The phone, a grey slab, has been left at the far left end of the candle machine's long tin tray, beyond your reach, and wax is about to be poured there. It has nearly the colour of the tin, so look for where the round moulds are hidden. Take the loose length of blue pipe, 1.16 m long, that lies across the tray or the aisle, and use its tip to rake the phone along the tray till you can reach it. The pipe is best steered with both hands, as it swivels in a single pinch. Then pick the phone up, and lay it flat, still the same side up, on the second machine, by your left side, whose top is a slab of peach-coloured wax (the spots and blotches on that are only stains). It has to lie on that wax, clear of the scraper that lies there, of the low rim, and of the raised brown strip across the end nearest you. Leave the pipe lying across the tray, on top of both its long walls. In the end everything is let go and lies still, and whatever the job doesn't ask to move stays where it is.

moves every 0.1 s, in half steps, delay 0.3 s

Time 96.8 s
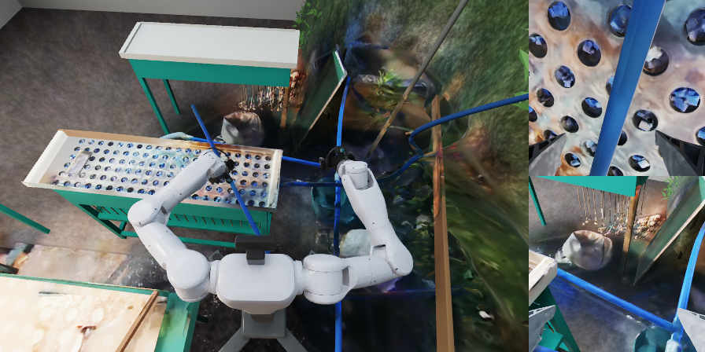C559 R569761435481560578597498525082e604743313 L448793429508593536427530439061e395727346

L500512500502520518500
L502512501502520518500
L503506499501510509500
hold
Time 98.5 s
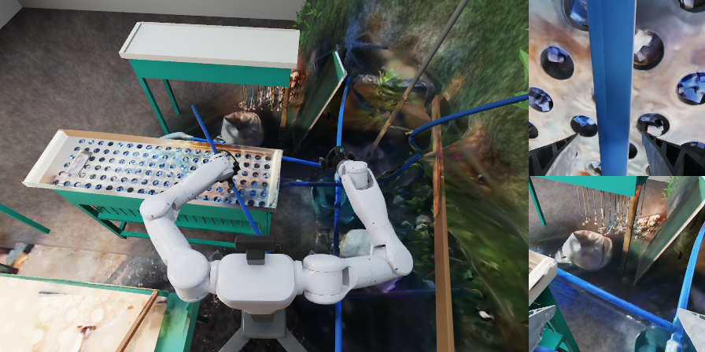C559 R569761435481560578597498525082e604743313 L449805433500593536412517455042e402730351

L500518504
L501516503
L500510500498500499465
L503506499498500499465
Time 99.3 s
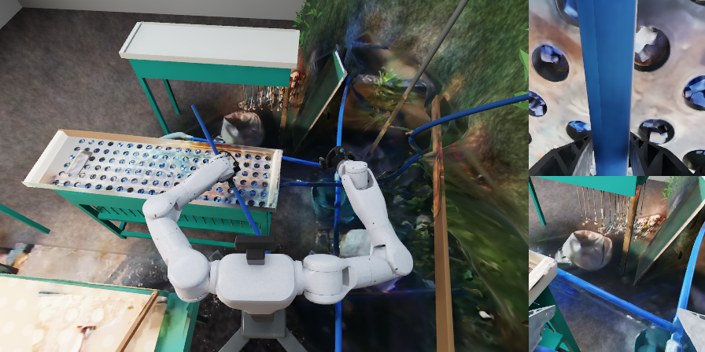C559 R569761435481560578597498525082e604743313 L449808435500593536412517455022e403731352

L501504496
L499504497
hold
hold
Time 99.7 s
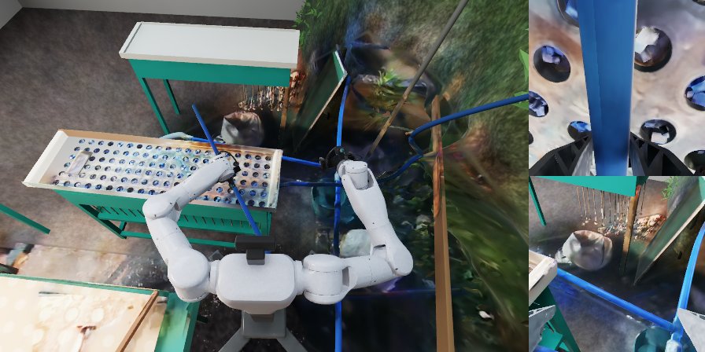C559 R569761435481560578597498525082e604743313 L450808435500593537412518455022e403731351

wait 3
R487488490500494494500 L497492501499498497490
R473478481501488487500 L496482505500498496490
R462466472503484482500 L489468513503492493490
R457462468504482480500e520448493 L483456521507486492490
R454460469504480478500e521442495 L480450524509482493490
R464458471506482474500 L480452522507480492490
R456458470506480474500 L476452523507478492490
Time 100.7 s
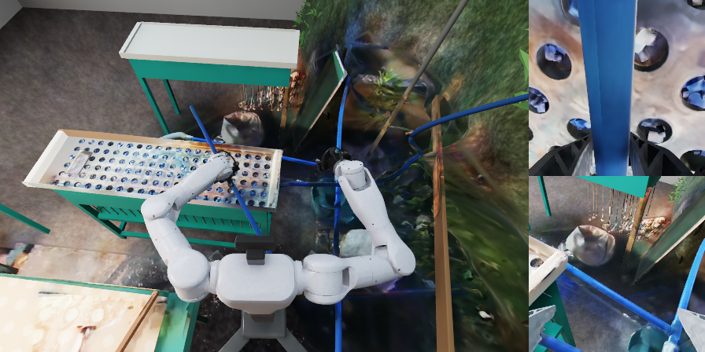C559 R560756429479561576593488535082e606739312 L448805435502593537415521451022e402731351

R452462468504478474500 L471452523509478493490
R453462471503476475495e509444506 L467452523510476491490
R461458474506478474495 L466454521510476491490
R464456477508480473500 L462454519509474493490
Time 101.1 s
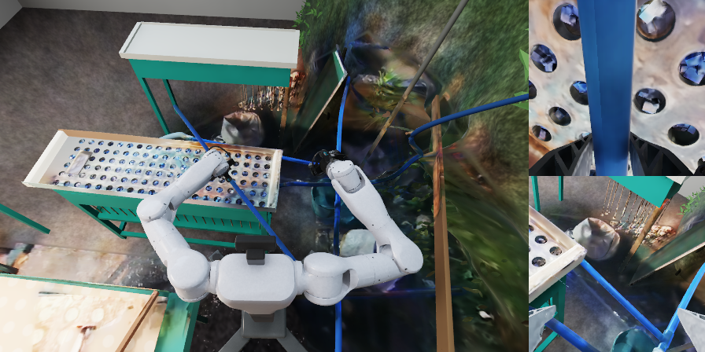C559 R553750424480563575585473546082e608731313 L444799438501592540423526441022e400729349

R462458476508478475500 L462456519509474493490
R465460480508478475500 L460456519509474493490
R466464482508478475500 L457456515509474493490
R464466483506478474500 L455456515510474491490
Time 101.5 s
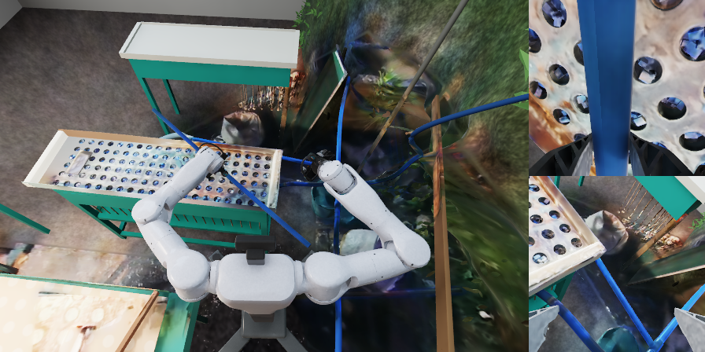C559 R544745418478565572569458558078e609720315 L437793441498590544437533430022e397728347

R463470485506478474500 L454458512511474489490
R464472488508476473494 L453458509509474488490
R464480488506476474494 L453460509507474488490
R465488486503478475500 L452460507509474488490
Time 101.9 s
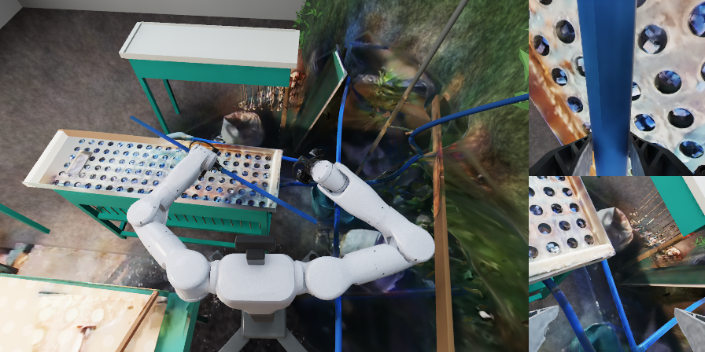C559 R536740413479567571548444567078e608710317 L427786443494587548455540420022e393726345

R466490489505478476500 L450458506509474488490
R467494491505476476500 L454458503509476488490
R471498493503476475500 L454460501509478488490
R483498495501486486500e489466506 L471470503507488494490
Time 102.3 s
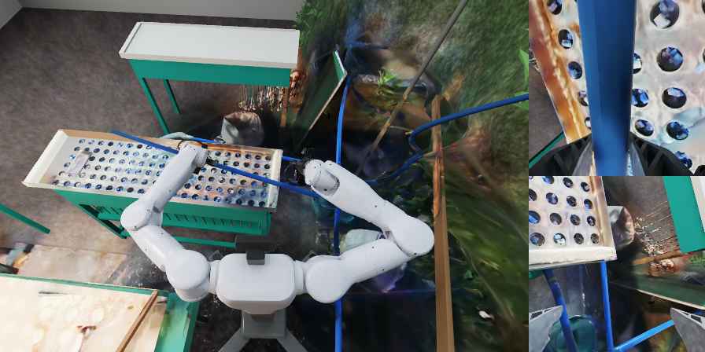C559 R531737411480569570528435571072e606704321 L419781443492586550471546416022e390725342

R486498499502492490500e490468504 L474472500508488497490
R489496500503490486500 L475470499509486495490
R486500499503490488500 L470470499509488495490
R489500500501494492500 L480480501506492496490
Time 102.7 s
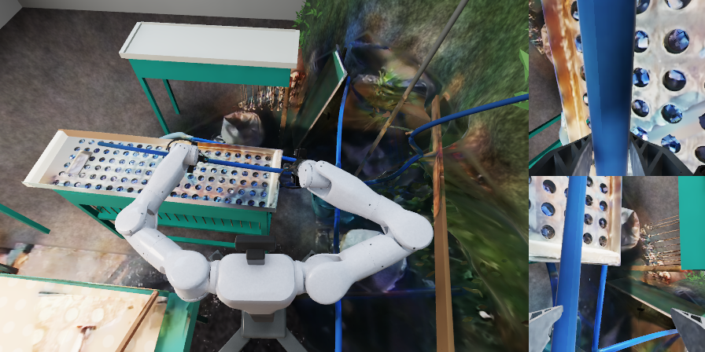C559 R526737410480570569510432573072e603699323 L412776442491585552485550415022e387724338

R492502499500496496494 L485482500505496498490
R494502500500498500494 L487480499505498498490
R496504500 L486478499505498498490
R494506500e495486502 L487480501505498498490
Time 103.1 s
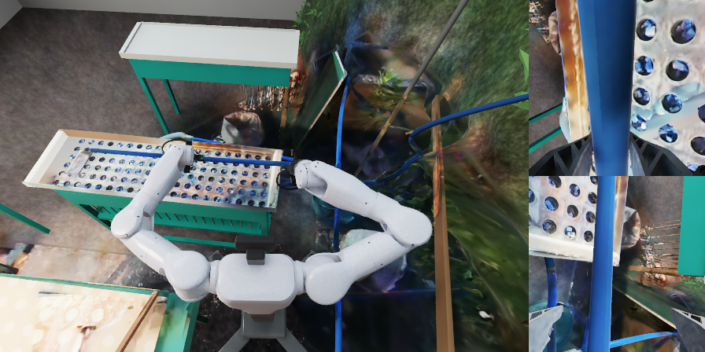C559 R524737409482571568501431572071e602695324 L407773441489584554492553416022e385724335

R492504499e493482502 L487482501505498498490
R494500500 L487482499504498500490
R494500500 L491482501
L495484502
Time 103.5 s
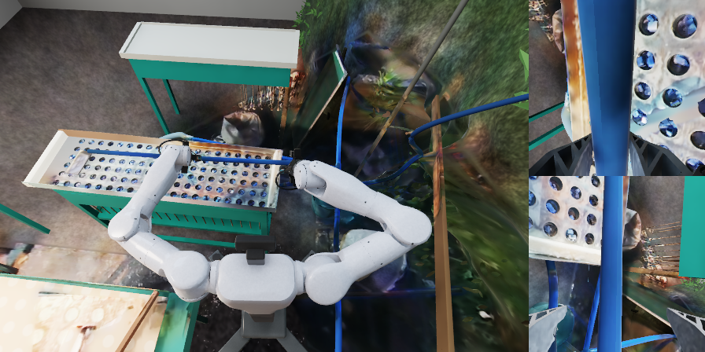C559 R523738410481571568502431572067e601694325 L405771440490583555494555416022e384723333

L496486505
L497486507
L498486506
L498486506
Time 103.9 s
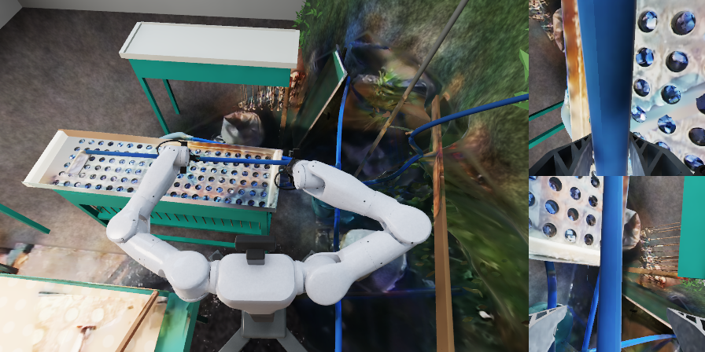C559 R522738410481570568501430572067e601693325 L404771439490583555494555416022e383723332

L498488506
L499492504
L499496502
hold
hold
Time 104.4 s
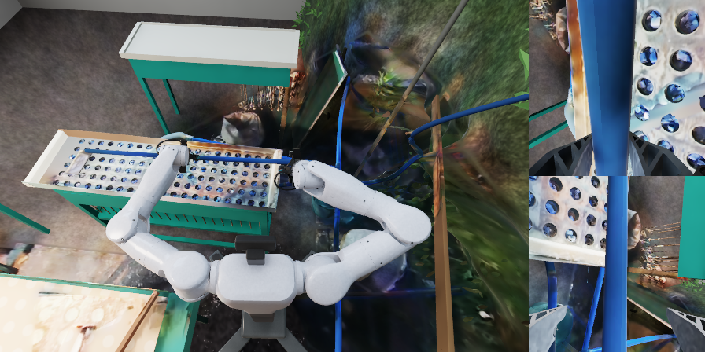C559 R522738410481570568501431572067e601693325 L404769440489582556494556417022e383723332

R499516514500500500489
R498528527500500500489
R501524520498500499494
R500520517500500500488
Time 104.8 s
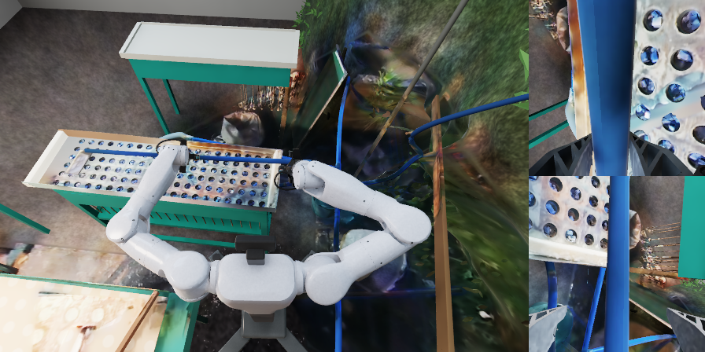C559 R522739411481570569501430571062e600693326 L403769440489582556494556417022e383723332

R498520521500500500488
R499522519500500500494e489490513
R498516516e490488509
R500506511
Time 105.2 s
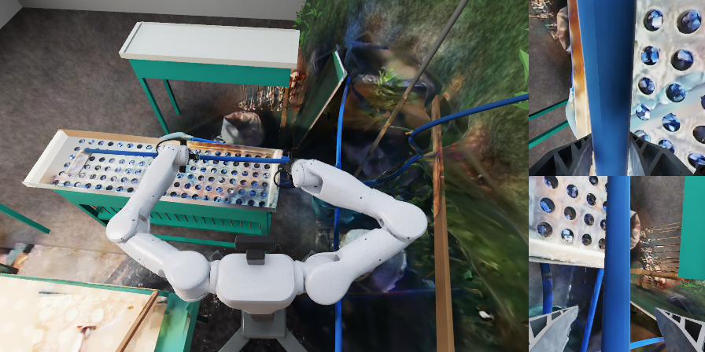C559 R521743414481570568501430572049e599694328 L403769440489582556494556417022e383723332

R499504508500500500492
R498508510500500500492
R500510511
R500512511
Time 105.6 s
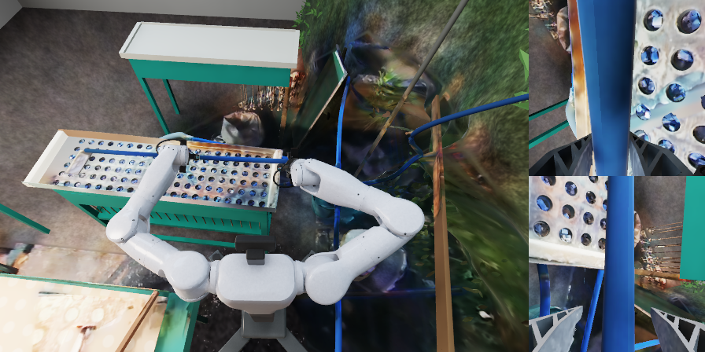C559 R521746417481570569501430572042e598693330 L403769440489582556494556417022e383723332

R499510513e491488507
R499506508500500500463e491486505
R500498504501500498463
R499496502500500500478
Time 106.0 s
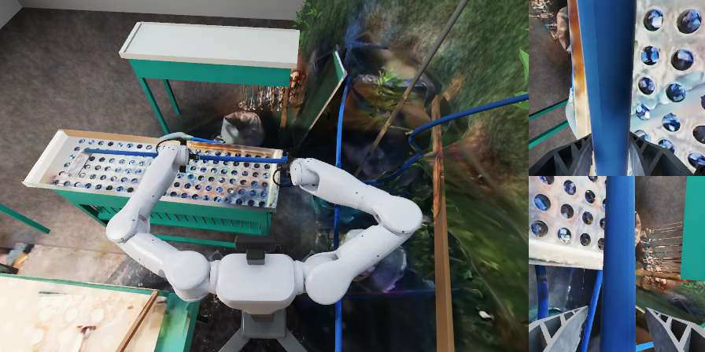C559 R521749419480570568501431572038e597693331 L403769440489582556494556417022e383723332

R500498500500500500480
R500498500500500500480
R502498501500500500480
R502500501
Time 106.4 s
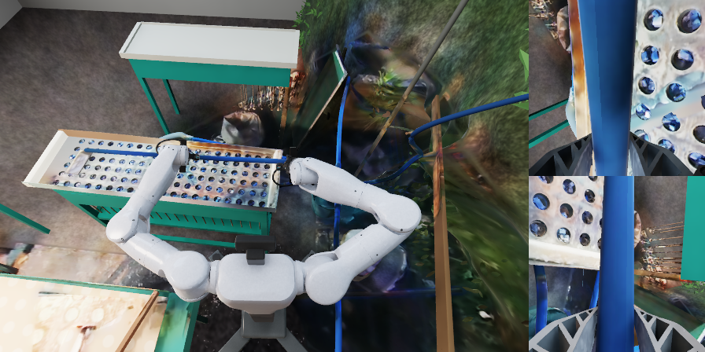C559 R520748419481570568501430572022e596691332 L403769440489582556495556417022e383723332

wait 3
R485478505503498499490 L486488503505498498490
R470458510506498496490 L471476508509498495490
R457444511509496495490 L458468509509496493490
R452444511510494496490 L455470510509496493490
R448444512510494496490 L452472511509494495490
R446446511509494493490e457454515 L450474508509494495490
R445446513511494494490e452452511 L449474510509494493490
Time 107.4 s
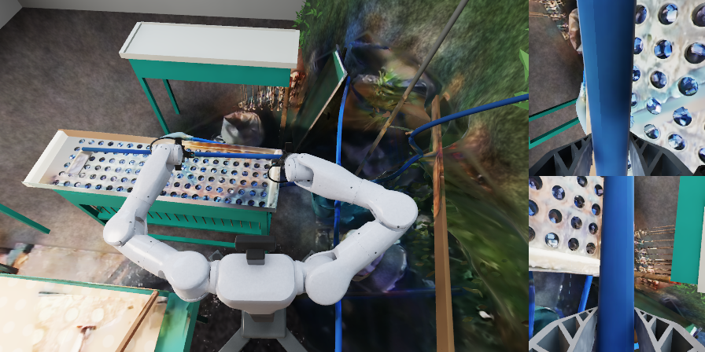C559 R515740422481568571498427569022e592687334 L399764442492579561497561421022e381722330

R445446515511492494490 L449474510509494493490
R444452512509492493490 L449480510507494492490
R442452511509492493490 L447482509509494493490
R437456512511492494490 L444486510509494493490
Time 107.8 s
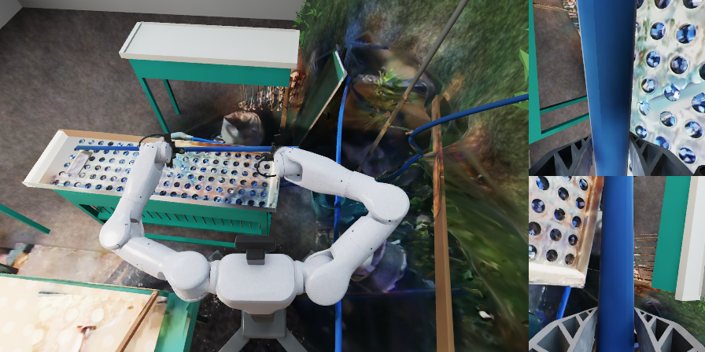C559 R505730424481564575493423564022e584680337 L390758444494575566502566425022e380721327

R435458511511492494490 L442488509509494493490
R435462511511492494490e440460504 L442492509509494493490
R433462512509490493490e437460501 L441496509509492493490
R433464512510490491490 L442500509508492490490
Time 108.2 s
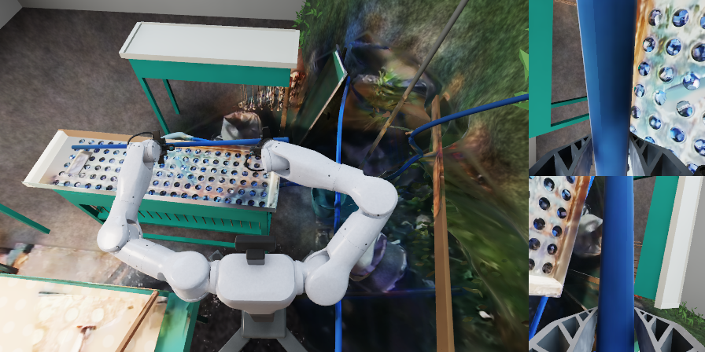C559 R493720428481559579486419557022e573673340 L379754447496570571508571431022e379721325

R435470511509492493490 L443500508507494492490
R457484505507494494490 L462502504504494495490
R462488504506494496490 L466506504504494495490
R461488506506496496490e460484497 L465506506506496496490
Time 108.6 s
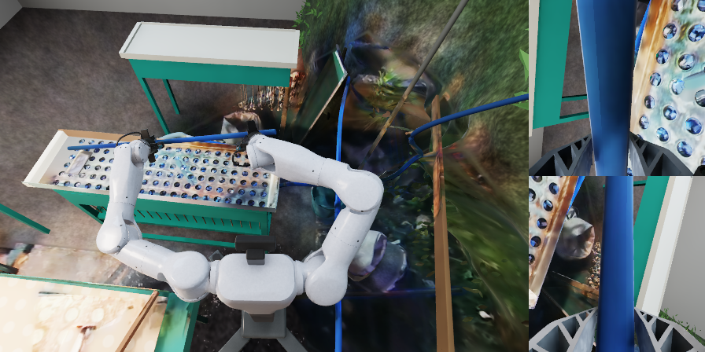C559 R481713431479554581480416551022e563668341 L369752450497565576515575436022e379721325

R459490505506496496490e457482496 L464506503506496496490
R470490505504496495490 L475506503503496497490
R475494503503496497490 L480506503501498496490
R480496503 L481506503501498496490
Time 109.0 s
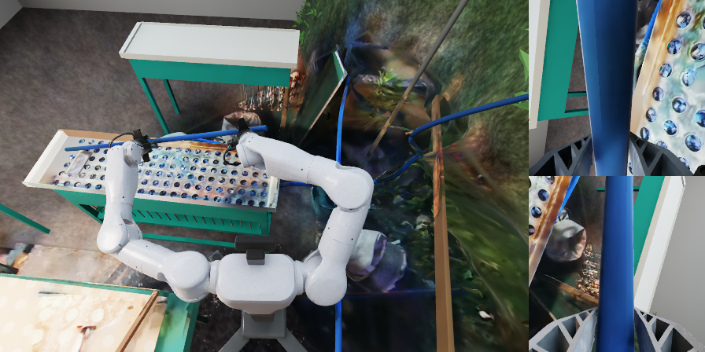C559 R475710432478552582477415547022e557666342 L363753451497562578518577439022e379722325

R480496503503498497490 L482506502
R482496502 L485506500503496499490
R482496502503496499490 L485506500
R482498502e481490493 L485506500501498496490
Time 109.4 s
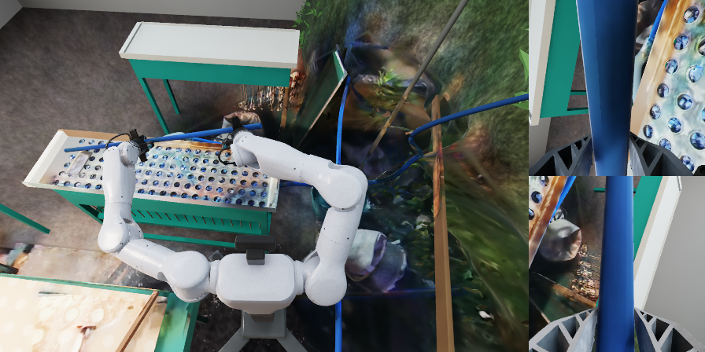C559 R470709433477550583474414545022e552664342 L359753452497561579520578441022e379722325

R485498500e480488492 L487504501
R494496500 L493502502
hold
hold
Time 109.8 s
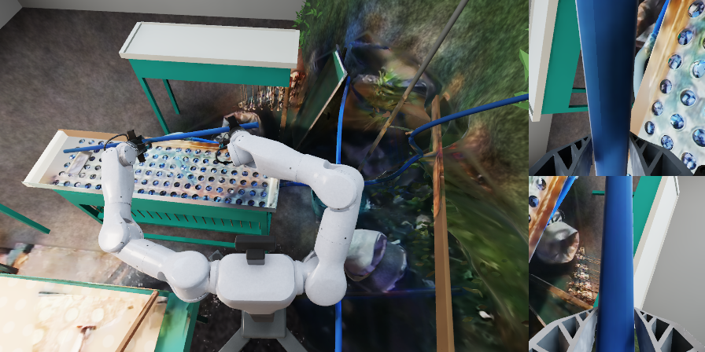C559 R467709434476550583473414544022e549664341 L357754452497560580522578442022e379723326

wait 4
R499500487 L498500484
R498500471 L499498470
R498514473 L500514474
R498528484 L500530485
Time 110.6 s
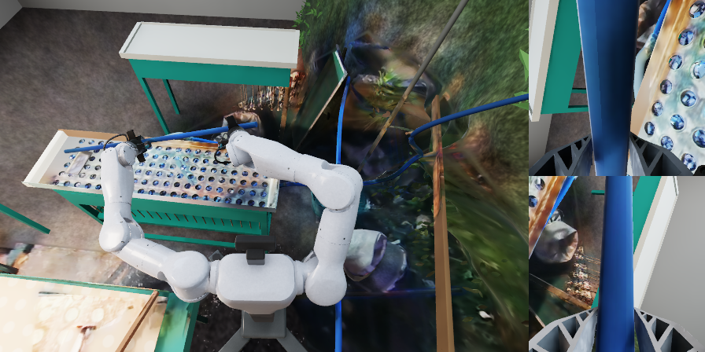C559 R467708433476549584473414543022e548663341 L357754452497560580522578442022e379723325

R499540491 L501542492
R498542495e494502504 L500542494
R500540496e491500501 L501540496
R501536496 L503538497
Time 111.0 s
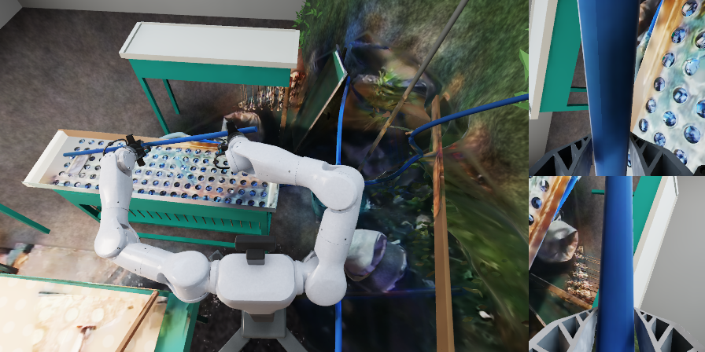C559 R466712430476549584473414542022e549663341 L356758448497559580523579443022e377723321

R522522498499500497490 L523524496
R542510502 L543512494
R561498505499500497490 L563504493499504497490
R567494505e543488472 L570504491498506495490
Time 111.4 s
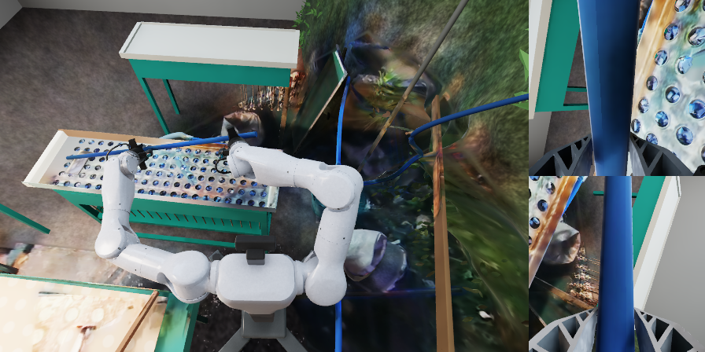C559 R468718429476549584473414543022e550663341 L357763447496559580523579443022e377724319

R569494504496502499490e544488470 L575504491497506497490
R569492504 L573504490
R569492506 L575504491497504497490
R571492506498502499490 L575504491498506495490
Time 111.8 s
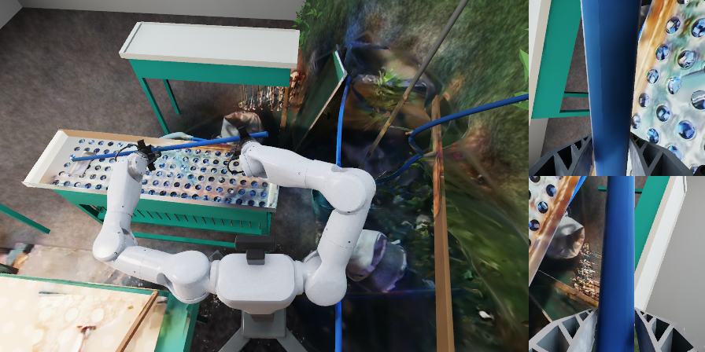C559 R480718430477551583471415544022e558662337 L369763446498560580524578442022e376724317

R571490506 L575504491498506495490
R569490506 L575504491497504497490
R569492506498502499490 L575504491497504497490
R567492505 L572504492497506497490
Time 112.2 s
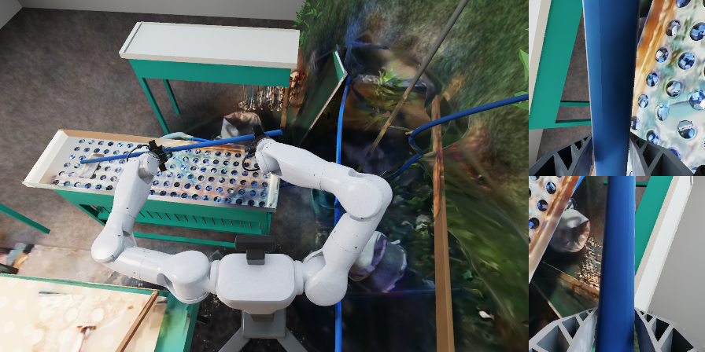C559 R494717431478552582470416545022e566662332 L383762445501561580525577441022e375724316

R543492504 L550506494
R535492503 L541506495
R535492503501500498490 L541506495498502499490
R537494504 L543506494
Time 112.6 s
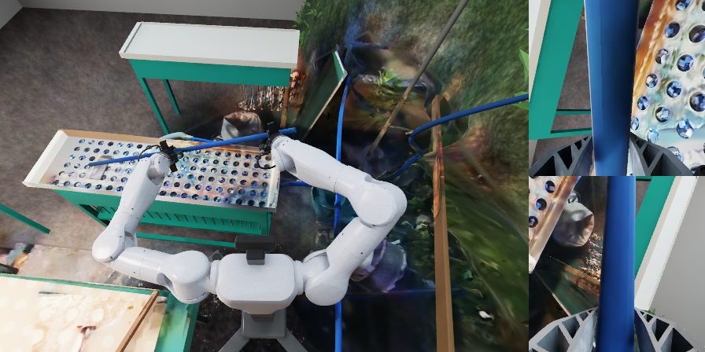C559 R504716432479554582470417547022e573662328 L393762444503561579526576440022e376724317

R529494503e524512494 L536508495497502497490
R516494502e518512498 L523508496
R513496501 L519508495
R513496501 L519508495
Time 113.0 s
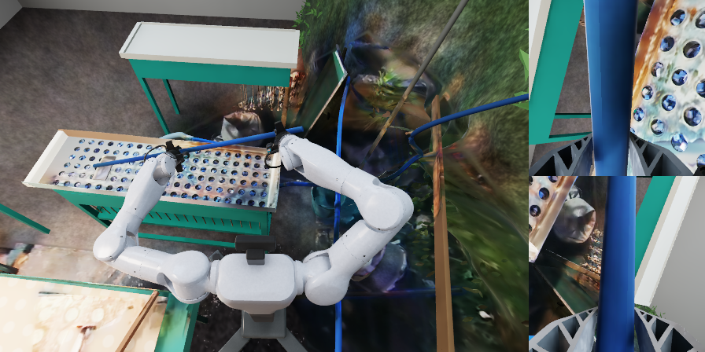C559 R512716433480554582469417547022e577663325 L401761443504561579526575440022e376725318

R516496502 L523508496
R516496502 L523508496
R516494502498500499490 L524508494498504499490
R514494501 L522508494
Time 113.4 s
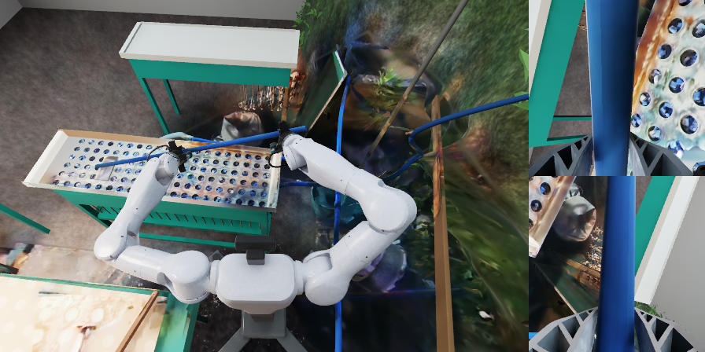C559 R514716433479554582469417547022e579664325 L403761443505562579527575440022e376725318

R508494501 L515508495
R504496501 L510510496
R502496501 L508510497
R502496501 L508510497
